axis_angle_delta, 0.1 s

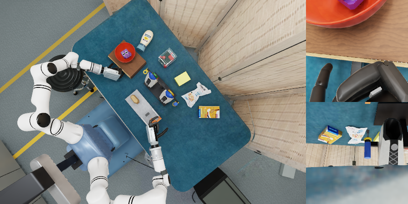R 419 -155 252, 75 -3 -66, 0 100 -5, 77, tips -32 57 140, -35 147 137, -30 80 72, -46 83 66, -64 89 60. L 417 328 43, 39 30 -87, 22 -95 -23, 87, tips 36 51 139, 38 152 135, 32 81 71, 49 85 65, 65 90 57. Camera 438 -59 1235, 2 3 -100, 78 -63 -1

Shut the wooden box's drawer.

right position: 0.0 0.0 0.0; rotation: -0.46 0.73 0.50 0.1; gripper: 8.4; thumb: 0.0 0.1 0.0; index: 0.0 0.0 0.0; middle: 0.0 0.0 0.0
left position: 0.2 0.1 0.1; rotation: 0.13 -0.99 0.07 0.3; gripper: 8.4; thumb: 0.0 -0.1 0.0; index: 0.0 0.1 0.0; middle: 0.0 0.0 0.0; ring: 0.0 0.0 0.0
